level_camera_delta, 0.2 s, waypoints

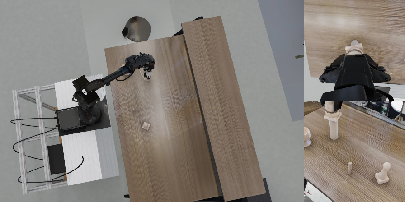R -35 1186 358, 0 100 1, 28 1 -96, 40. Camera 1323, -1 98 18, 100 1 0

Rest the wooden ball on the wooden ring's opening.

R501504500500500500460
